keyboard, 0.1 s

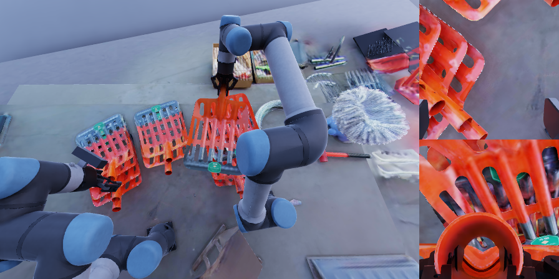R 70 617 450, -3 89 -45, 99 -3 -13, 26. L -380 546 16, -1 100 2, 89 2 -46, 85. Camera 897, 0 95 30, 100 0 0

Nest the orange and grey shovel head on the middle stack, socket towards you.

R> a5 s3 e2 x26
